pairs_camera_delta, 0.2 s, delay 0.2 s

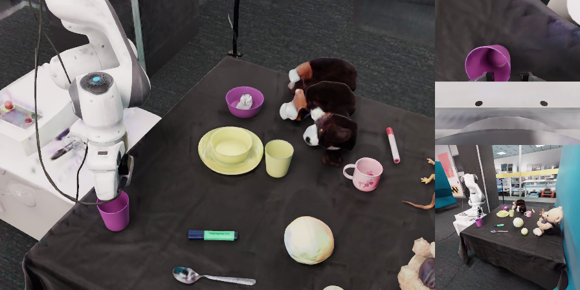R -245 96 1189, 1 81 58, -1 -58 81, 41. Camera 982, 0 -73 -68

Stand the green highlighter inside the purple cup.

position x=+82 y=+11 z=-31 rotation rx=+3.5 ry=+7.5 rz=-7.8 grip=+1
